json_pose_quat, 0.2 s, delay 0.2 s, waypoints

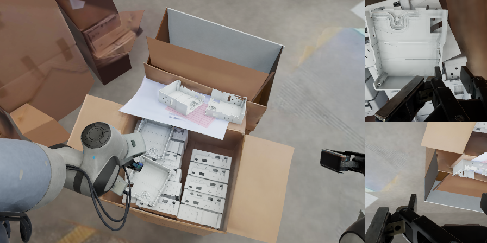R 347 -354 614, 49 -1 -87, 1 100 -1, 88. L 390 184 238, 7 -3 -100, 37 93 0, 34. Camera 151 -24 1148, 42 3 -91, 8 -100 0
{"right": {"position": [0.347, -0.354, 0.614], "rotation": [0.253, 0.005, 0.968, -0.005], "gripper": 0.088}, "left": {"position": [0.390, 0.184, 0.238], "rotation": [0.038, 0.188, 0.981, -0.007], "gripper": 0.034}}

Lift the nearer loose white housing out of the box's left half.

{"left": {"position": [0.393, 0.180, 0.237], "rotation": [0.042, 0.187, 0.981, -0.007]}}
